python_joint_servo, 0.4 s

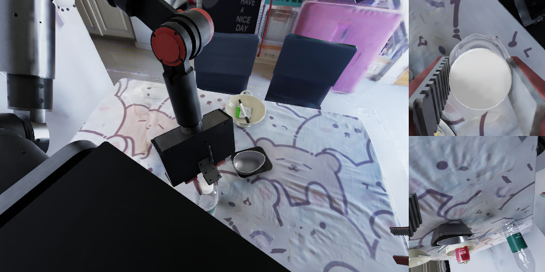R joints 25 80 -81 -78 26 -58 -105, 396 -301 163, -22 57 -79, -96 2 29, 70. L joints -46 72 29 -122 43 -47 -142, 237 124 251, -11 -27 -96, -91 41 -1, 33. Torso joints 523. Base. Head 34 54. Camera 98 35 665, 48 33 -81, 57 -82 0
right.servo_j([0.441, 1.397, -1.419, -1.354, 0.457, -1.009, -1.831])
right.gripper.move(0.070)
left.servo_j([-0.809, 1.252, 0.500, -2.130, 0.747, -0.822, -2.478])
left.gripper.move(0.033)
torso.move(0.523)
base.move(0.000, 0.000, 0.000)
head.move(0.601, 0.949)

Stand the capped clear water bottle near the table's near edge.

left.servo_j([-0.791, 1.271, 0.532, -2.144, 0.784, -0.771, -2.491])
left.gripper.move(0.027)
head.move(0.599, 0.949)
